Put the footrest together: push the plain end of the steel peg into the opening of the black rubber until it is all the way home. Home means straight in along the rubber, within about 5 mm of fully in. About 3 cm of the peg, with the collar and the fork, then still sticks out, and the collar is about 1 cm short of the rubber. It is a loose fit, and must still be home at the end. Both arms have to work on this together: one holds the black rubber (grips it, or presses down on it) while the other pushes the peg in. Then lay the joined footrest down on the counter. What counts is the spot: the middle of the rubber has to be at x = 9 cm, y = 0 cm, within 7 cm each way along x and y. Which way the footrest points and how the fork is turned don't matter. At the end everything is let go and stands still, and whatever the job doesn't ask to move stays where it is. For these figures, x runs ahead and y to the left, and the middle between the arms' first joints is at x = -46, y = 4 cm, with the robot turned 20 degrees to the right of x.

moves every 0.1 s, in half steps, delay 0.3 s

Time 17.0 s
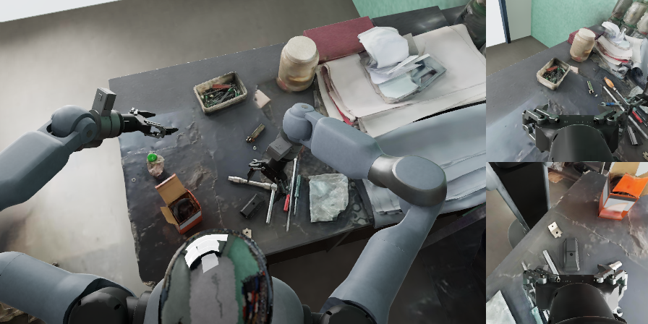C566 R516797359467587463426500567103e597697326 L452760405560569541573473438104e363683299

L591570516488504523500e607472605
L583568511490502523500e610476591
L578564507492502524500e613480577
L572558505496502524500e612484565
L566550502499502522500e609486551
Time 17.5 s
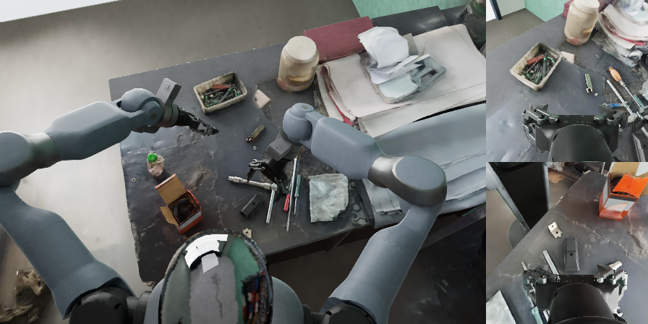C566 R516797359467587463426500567103e597697326 L479778411547583529576478438104e388675330

L560544498499504520500e602490541
L552536497501502518500e594492530
L544530497501502516500e583494523
L536526496501502514500e571496517
L528520500503500510500e555498510
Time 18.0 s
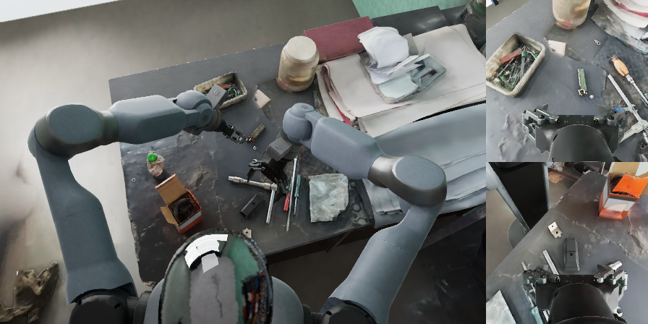C566 R516797359467587463426500567103e597697326 L498791411531592525577491437104e415671345

L518514497501502508500e540500507
L510508499e522500503
L502504502e510500501
L498504502
hold
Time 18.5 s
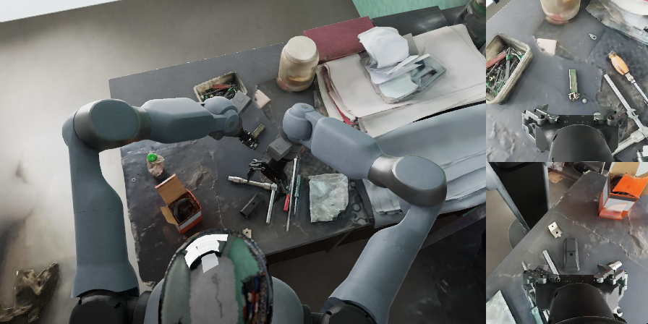C566 R516797359467587463426500567103e597697326 L506796410523594526576499436104e430670348

hold
hold
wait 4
R494508496500498500460 L506506498500496500460
R489514491500496502460 L510512501500494500460
R487514487500496502466 L512514501502494500460
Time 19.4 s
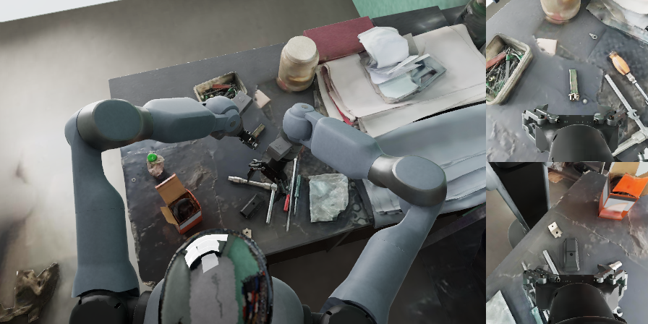C566 R516797359467587463426500567103e597697326 L506797410522594526577500436104e432670348

R493514490500498500485e485474513 L510510505502496500460
R493514490500498500495e483468515 L510512505500498500473
R496512494 L508510507500498500485
R494510494 L506510504
R495510492 L506508504
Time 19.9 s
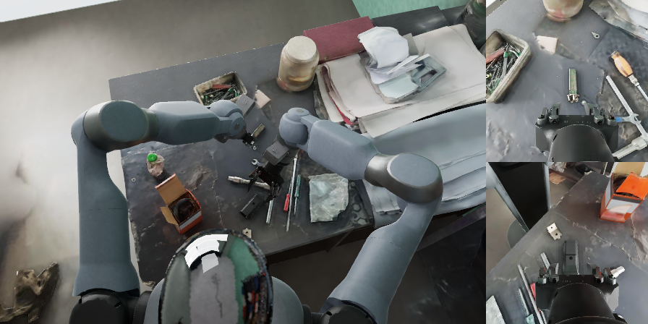C566 R514800357467586462424500565061e595697328 L508800410521594527579500439046e434672349

R495510492e490488507 L506508504
R495510492e490486507 L506506506e496516504
R496506496 L506506506e494518504
R496506496 L502506504500498500500
R496508494 L500506506
